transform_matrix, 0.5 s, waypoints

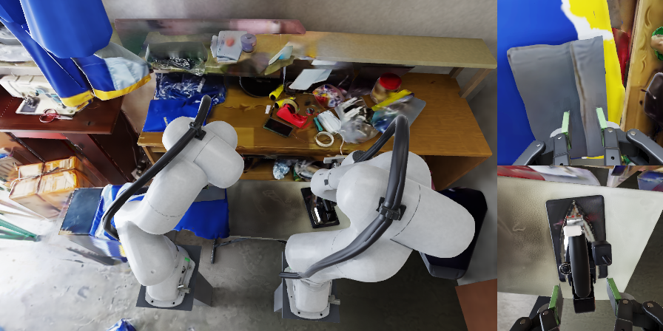R 313 -371 71, 8 2 -100, 25 -97 0, 59. L 404 206 -78, 0 0 -100, 99 15 -1, 35. Camera -190 -46 1113, 52 3 -86, 7 -100 0
right matrix: 0.966 0.246 0.084 0.313 0.245 -0.969 0.022 -0.371 0.087 0.000 -0.996 0.071; gripper: 0.059
left matrix: -0.148 0.989 -0.005 0.404 0.989 0.148 -0.005 0.206 -0.004 -0.006 -1.000 -0.078; gripper: 0.035

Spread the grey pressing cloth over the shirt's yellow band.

right matrix: 0.965 0.246 0.085 0.313 0.245 -0.969 0.021 -0.371 0.087 0.000 -0.996 0.071
left matrix: -0.145 0.989 0.004 0.406 0.989 0.145 -0.002 0.207 -0.003 0.004 -1.000 -0.091; gripper: 0.000
